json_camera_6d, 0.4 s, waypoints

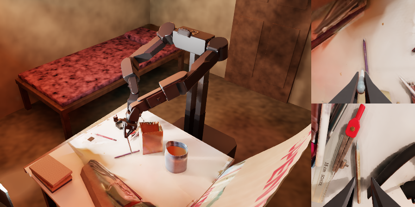R -142 131 1994, -1 83 55, -98 -11 15, 26. L -172 188 1713, -32 92 22, -29 -32 90, 9. Camera 1255, 0 -83 -56
{"right": {"position": [-0.142, 0.131, 1.994], "rotation": [-0.187, 0.543, -0.819, -0.982, -0.109, 0.152], "gripper": 0.026}, "left": {"position": [-0.172, 0.188, 1.713], "rotation": [-0.903, -0.220, -0.368, -0.291, -0.317, 0.903], "gripper": 0.009}}

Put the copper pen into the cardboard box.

{"right": {"position": [-0.138, 0.140, 2.001], "rotation": [-0.187, 0.550, -0.814, -0.982, -0.104, 0.156], "gripper": 0.026}, "left": {"position": [-0.167, 0.185, 1.703], "rotation": [-0.919, -0.157, -0.362, -0.314, -0.266, 0.911], "gripper": 0.000}}
